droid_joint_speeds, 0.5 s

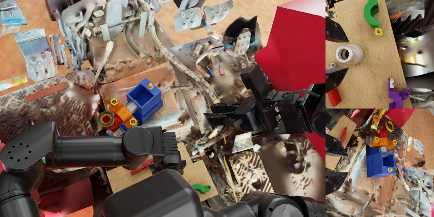R joints 67 -61 -94 -144 -117 62 -3, 312 -273 340, 54 47 -70, 46 -86 -22, 29. L joints 89 174 74 -111 -10 2 -76, 240 -108 135, 1 -1 -100, 26 97 0, 48. Camera 7 4 1167, 41 -16 -90, -38 -93 0

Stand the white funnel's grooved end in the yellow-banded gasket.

[0.00, 0.00, 0.00, 0.00, 0.00, 0.00, 0.00, 0.72, 0.13, -0.01, 0.01, 0.05, -0.13, -0.03, -0.03, 0.54]
